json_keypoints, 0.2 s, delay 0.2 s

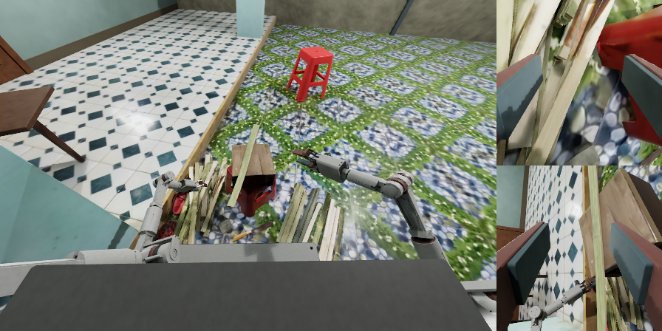R 567 -220 576, 74 53 -42, -13 -49 -86, 45. L 660 266 174, 42 -39 -82, 18 -85 50, 59. Base. Camera 117 0 1094, 61 -2 -79, -2 -100 2
{"right": {"points": [479.0, -283.8, 626.4, 571.4, -203.6, 604.6, 563.0, -235.7, 548.4]}, "left": {"points": [610.6, 313.4, 272.2, 667.6, 232.9, 193.3, 653.3, 300.1, 154.0]}, "base": [0.0, 0.0, 0.000]}

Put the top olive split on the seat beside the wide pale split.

{"right": {"points": [478.9, -283.7, 626.4, 571.6, -203.6, 604.7, 563.0, -236.0, 548.0]}, "left": {"points": [584.2, 322.6, 236.0, 645.2, 266.4, 140.6, 634.2, 343.1, 121.7]}}
